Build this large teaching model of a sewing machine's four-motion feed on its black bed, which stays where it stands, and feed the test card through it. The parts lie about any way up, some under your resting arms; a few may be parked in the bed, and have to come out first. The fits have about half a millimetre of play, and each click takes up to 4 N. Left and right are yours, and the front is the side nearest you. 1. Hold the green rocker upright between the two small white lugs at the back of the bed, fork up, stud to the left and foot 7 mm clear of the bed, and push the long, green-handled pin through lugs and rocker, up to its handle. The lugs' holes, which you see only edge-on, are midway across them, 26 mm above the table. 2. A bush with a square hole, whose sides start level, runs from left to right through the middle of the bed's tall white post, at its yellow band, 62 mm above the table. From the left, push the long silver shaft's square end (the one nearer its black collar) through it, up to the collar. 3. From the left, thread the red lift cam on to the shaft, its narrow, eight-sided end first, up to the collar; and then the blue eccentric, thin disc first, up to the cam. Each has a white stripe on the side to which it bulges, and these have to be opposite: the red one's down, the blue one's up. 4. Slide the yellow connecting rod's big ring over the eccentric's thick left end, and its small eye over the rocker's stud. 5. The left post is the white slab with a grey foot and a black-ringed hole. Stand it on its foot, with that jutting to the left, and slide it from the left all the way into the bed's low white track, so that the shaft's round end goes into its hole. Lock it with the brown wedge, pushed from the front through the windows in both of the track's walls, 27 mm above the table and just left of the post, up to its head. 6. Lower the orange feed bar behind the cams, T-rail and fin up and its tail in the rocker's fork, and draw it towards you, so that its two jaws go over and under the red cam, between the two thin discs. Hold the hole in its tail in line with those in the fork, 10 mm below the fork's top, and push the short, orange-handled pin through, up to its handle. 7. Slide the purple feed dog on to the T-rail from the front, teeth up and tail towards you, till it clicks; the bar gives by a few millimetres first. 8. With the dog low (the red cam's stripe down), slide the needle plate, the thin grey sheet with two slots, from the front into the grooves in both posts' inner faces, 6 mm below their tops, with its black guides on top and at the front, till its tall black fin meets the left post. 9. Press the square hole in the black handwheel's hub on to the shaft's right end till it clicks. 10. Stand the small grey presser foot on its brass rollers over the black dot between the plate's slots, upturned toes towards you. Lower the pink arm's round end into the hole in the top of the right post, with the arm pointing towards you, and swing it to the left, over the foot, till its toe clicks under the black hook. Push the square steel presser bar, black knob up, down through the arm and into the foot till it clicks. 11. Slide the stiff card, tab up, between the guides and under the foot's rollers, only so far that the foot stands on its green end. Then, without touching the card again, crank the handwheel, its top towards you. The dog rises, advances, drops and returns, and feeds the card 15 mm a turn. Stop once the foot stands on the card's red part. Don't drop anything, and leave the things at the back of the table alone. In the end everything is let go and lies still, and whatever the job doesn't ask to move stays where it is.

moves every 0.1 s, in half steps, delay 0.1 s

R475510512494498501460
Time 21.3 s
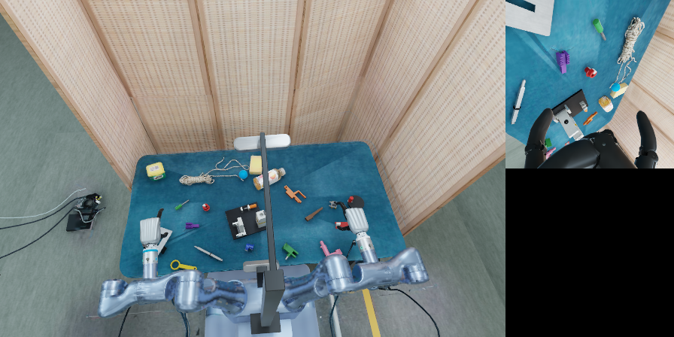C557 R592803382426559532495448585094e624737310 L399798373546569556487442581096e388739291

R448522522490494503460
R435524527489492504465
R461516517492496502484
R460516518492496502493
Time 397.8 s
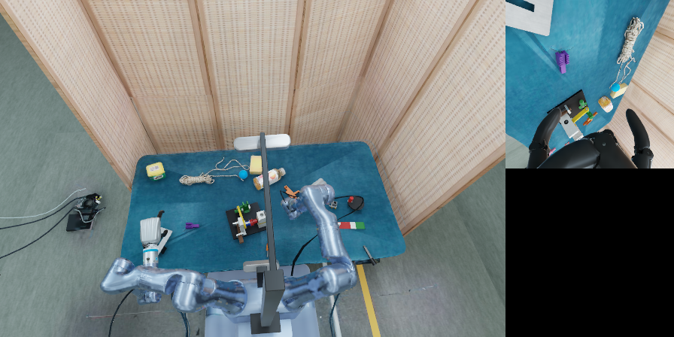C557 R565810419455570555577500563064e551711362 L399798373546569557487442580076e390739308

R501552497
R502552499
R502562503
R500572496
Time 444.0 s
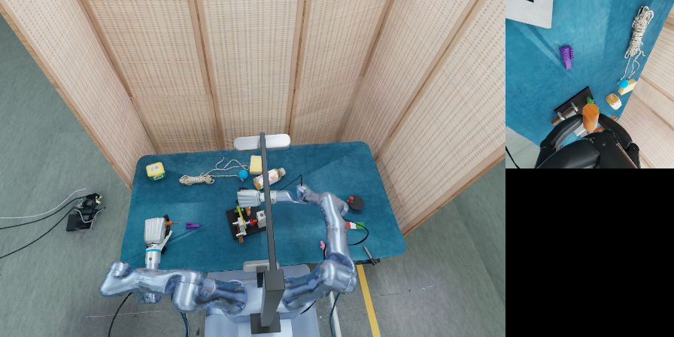C557 R486812412489595530405498470011e570737364 L403799373547571553493443582015e389739305

L485494502502494499490
L485494502501494497490
L483494503503494496490
L489496501
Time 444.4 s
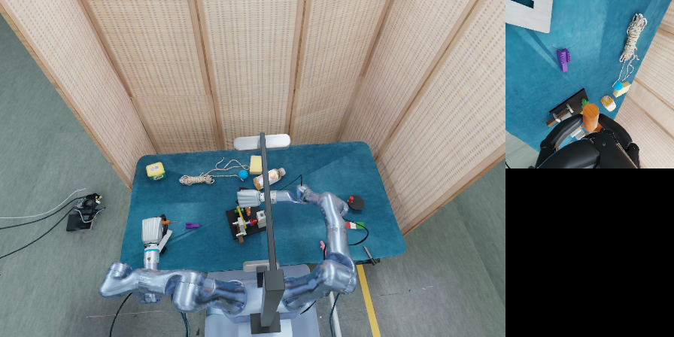C557 R486812412489595530405498470011e570737364 L400798373546569555489442581015e389739304

L496498500
hold
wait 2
Re523520492
Re541540484
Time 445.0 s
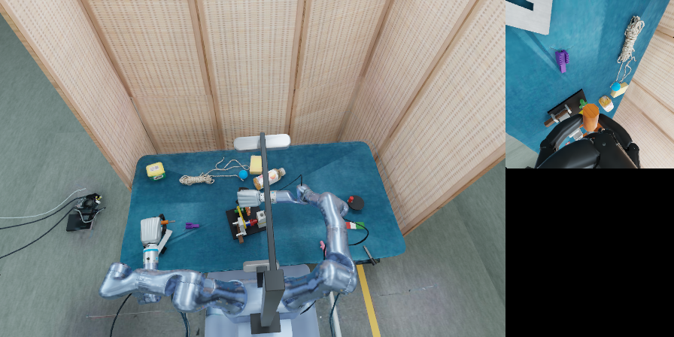C557 R486812411489595529405498470011e571738363 L399798373546569556488442581015e389739304

R503500505e545552477
R501500506e536558473
R501500506e526560472
R504500507506502499494e517562470
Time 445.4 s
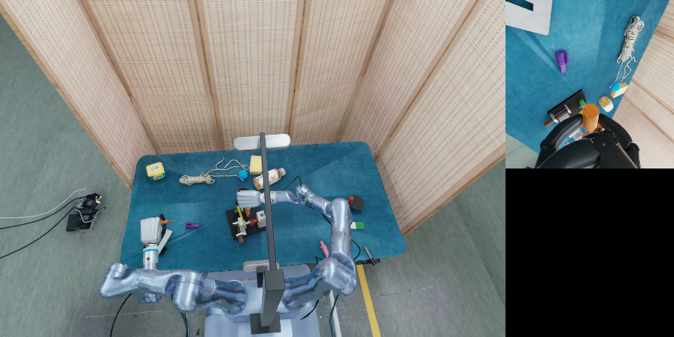C557 R485813411488595528405497470011e578749359 L399798373546569556488442580015e389739304

R504500507e507564467
R501498506e496562468
R501498506
R502498503
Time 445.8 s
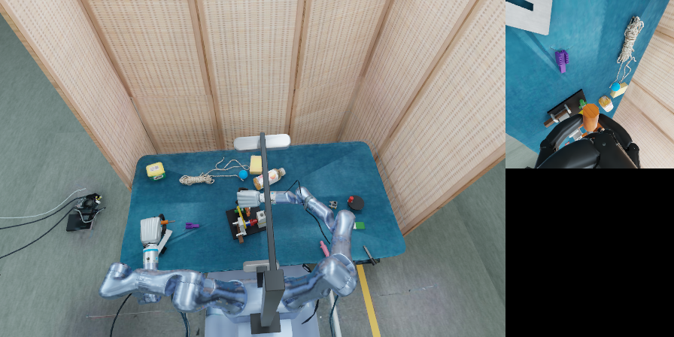C557 R485813411489595529405498470011e580760353 L399798373546569556488442580015e389739304

hold
hold
R500498504
R500498504
hold
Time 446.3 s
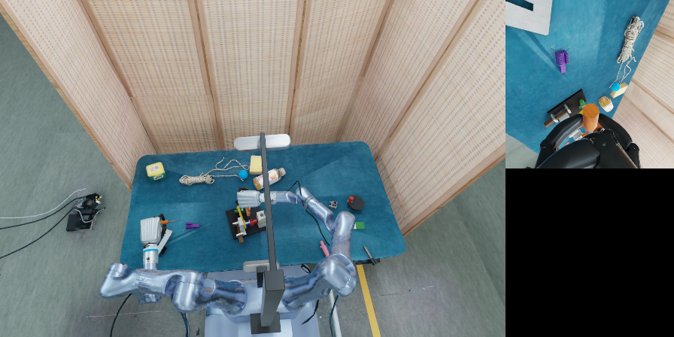C557 R486813411489595530405498470011e580761352 L399798373546569556488442580015e389739304

hold
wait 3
R500506500
R500512500499498498494
R501514497
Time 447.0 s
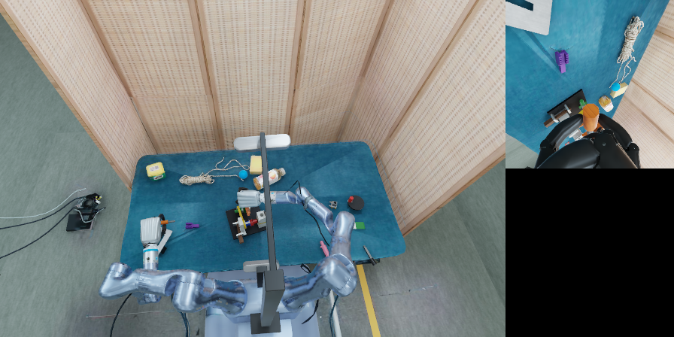C557 R486813412489595530405499470011e579761352 L399798373546569556488442580015e389739304

R499512498
R499510498499498498494
R500506500
hold
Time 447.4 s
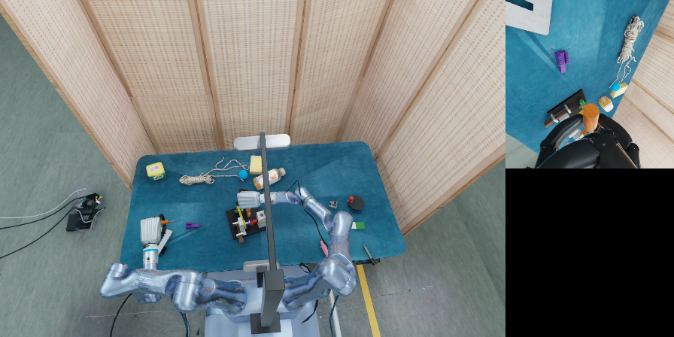C557 R486816412490595530405500469011e578762353 L399798373546569556488442580015e389739304

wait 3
R503500501
R504500500
R505500502
R504500503
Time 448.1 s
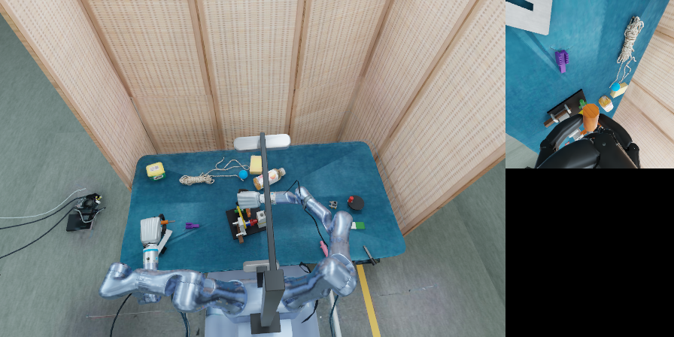C557 R486816411490595530405500469011e577761353 L399798373546569556488442580015e389739304

hold
hold
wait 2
R500502500
R500504500
